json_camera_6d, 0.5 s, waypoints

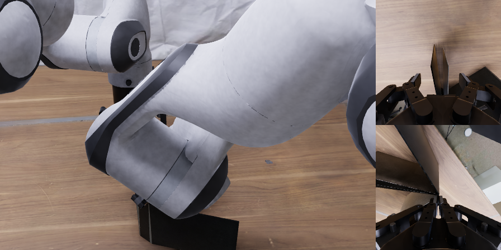R -76 132 873, -39 48 79, -60 51 -61, 3. L -112 48 1003, 1 89 45, 100 -3 3, 70. Camera 824, 0 -75 -66
{"right": {"position": [-0.076, 0.132, 0.873], "rotation": [0.696, 0.712, -0.091, -0.604, 0.512, -0.611], "gripper": 0.003}, "left": {"position": [-0.112, 0.048, 1.003], "rotation": [-0.044, -0.453, 0.890, 0.999, -0.030, 0.035], "gripper": 0.070}}

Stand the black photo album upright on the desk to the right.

{"right": {"position": [-0.077, 0.132, 0.873], "rotation": [0.697, 0.711, -0.090, -0.603, 0.513, -0.611], "gripper": 0.000}, "left": {"position": [-0.107, 0.062, 1.020], "rotation": [-0.073, -0.444, 0.893, 0.997, -0.052, 0.056], "gripper": 0.070}}
